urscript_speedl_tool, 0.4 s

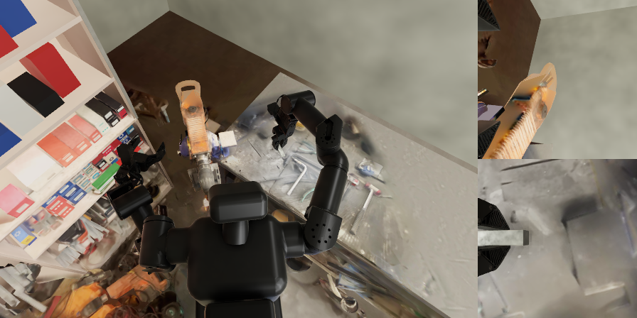R 203 1158 704, 0 100 1, 91 0 41, 19. L -364 969 625, 22 26 94, 97 1 -23, 103. Camera 1185, 0 88 48, 100 0 0

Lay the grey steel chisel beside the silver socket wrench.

speedl(in_tool([-0.018, -0.010, -0.062, -0.01, 0.00, 0.00]), a=5) # right
rq_move(255) # right
speedl(in_tool([0.000, 0.000, 0.000, 0.00, 0.00, 0.00]), a=5) # left
rq_move(0) # left
